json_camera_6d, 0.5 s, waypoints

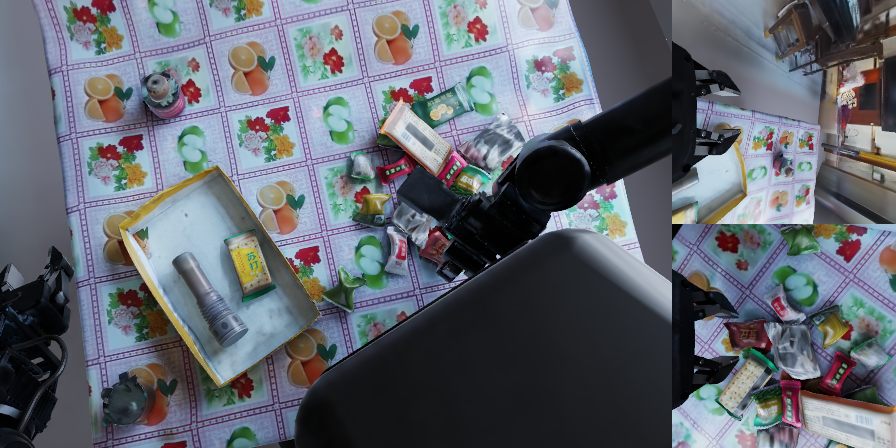R 190 48 859, 0 20 98, 63 -76 16, 56. L -389 56 717, -29 -54 79, 92 -39 8, 50. Camera 890, 0 -20 -98
{"right": {"position": [0.190, 0.048, 0.859], "rotation": [-0.780, -0.613, 0.128, 0.626, -0.764, 0.158], "gripper": 0.056}, "left": {"position": [-0.389, 0.056, 0.717], "rotation": [-0.263, -0.748, -0.610, 0.919, -0.387, 0.077], "gripper": 0.050}}

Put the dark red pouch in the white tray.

{"right": {"position": [0.191, 0.056, 0.885], "rotation": [-0.784, -0.608, 0.127, 0.621, -0.768, 0.159], "gripper": 0.056}, "left": {"position": [-0.388, 0.056, 0.717], "rotation": [-0.262, -0.748, -0.610, 0.919, -0.386, 0.078], "gripper": 0.051}}
